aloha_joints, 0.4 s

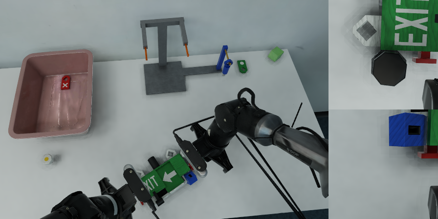R joints 26 104 -60 15 53 -101, 257 -127 59, -11 18 -98, 88 47 -1, 0. L joints -51 84 -34 -6 25 14, 159 79 63, 15 -28 -95, -89 -46 0, 0. Camera 95 1 703, 45 -5 -89, -12 -99 0
[-0.892, 1.472, -0.598, -0.097, 0.441, 0.237, 0.00, 0.459, 1.808, -1.046, 0.263, 0.919, -1.762, 0.00]

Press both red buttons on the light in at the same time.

[-0.903, 1.475, -0.598, -0.079, 0.449, 0.220, 0.00, 0.460, 1.803, -1.044, 0.264, 0.908, -1.752, 0.00]
